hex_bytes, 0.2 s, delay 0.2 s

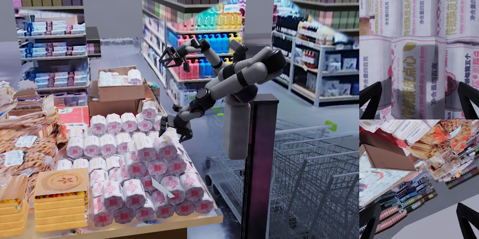R -82 443 2055, -84 55 -4, -28 -48 -83, 89. L -39 650 1562, -43 84 34, 90 38 22, 90. Camera 928, 0 34 94, 100 0 0

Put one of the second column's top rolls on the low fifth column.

84077E91B8F7920A7702D7C18238937F980880101C
